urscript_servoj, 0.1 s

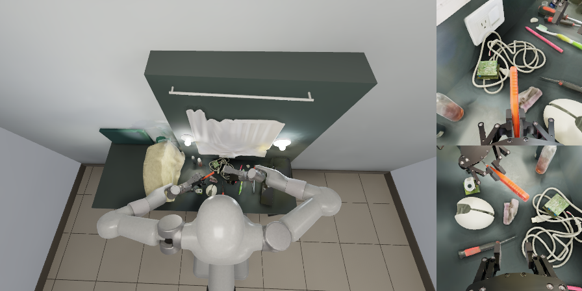R joints 84 55 -111 -116 63 27 15, 337 -27 146, 11 63 -77, 99 -17 0, 35. L joints -40 75 90 -116 -48 -1 0, 342 137 94, 51 -65 -56, -81 -58 -6, 10. Camera 40 7 1332, 41 3 -91, 4 -100 -1
servoj([1.4705, 0.9539, -1.9405, -2.0321, 1.0958, 0.4653, 0.2614]) # right
rq_move(130) # right
servoj([-0.7023, 1.3041, 1.5625, -2.0283, -0.8449, -0.0123, 0.0059]) # left
rq_move(221) # left

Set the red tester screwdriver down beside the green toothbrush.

rq_move(132) # right
servoj([-0.7650, 1.2560, 1.5453, -1.9556, -0.7886, -0.0051, -0.1731]) # left
rq_move(255) # left
